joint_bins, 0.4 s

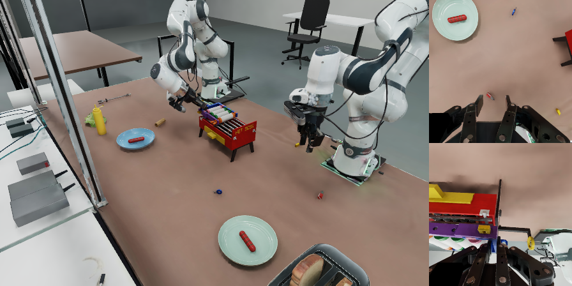R joints 15 30 22 -100 18 93 34, 340 -143 174, -72 6 -69, -5 -100 -4, 8. L joints -14 -36 5 -158 3 122 13, 331 470 241, 0 0 -100, -41 -91 0, 45. Camera 1126 908 806, -53 -65 -55, -78 63 0

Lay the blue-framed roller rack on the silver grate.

128 128 128 127 128 128 128 0 128 128 128 128 128 128 128 137
